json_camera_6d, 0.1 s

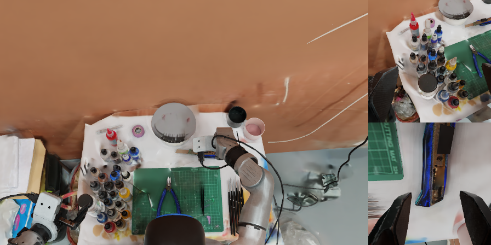R 118 97 1112, 1 32 95, -1 -95 32, 47. L -287 198 830, 32 -45 83, 92 34 -18, 82. Camera 1121, 0 -39 -92
{"right": {"position": [0.118, 0.097, 1.112], "rotation": [-1.000, 0.014, 0.002, -0.012, -0.949, 0.316], "gripper": 0.047}, "left": {"position": [-0.287, 0.198, 0.830], "rotation": [0.204, -0.824, -0.528, 0.924, 0.341, -0.175], "gripper": 0.082}}

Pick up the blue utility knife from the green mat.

{"right": {"position": [0.123, 0.094, 1.112], "rotation": [-1.000, -0.021, 0.007, 0.022, -0.949, 0.316], "gripper": 0.048}, "left": {"position": [-0.287, 0.198, 0.830], "rotation": [0.204, -0.824, -0.528, 0.924, 0.341, -0.175], "gripper": 0.082}}
